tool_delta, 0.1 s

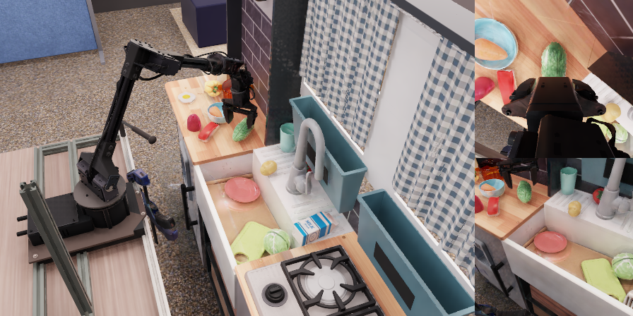R 5 679 886, 5 100 -1, 89 -5 -46, 53. Camera 742, 0 68 74, 100 0 0

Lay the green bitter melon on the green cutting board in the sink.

R500499501500500499500
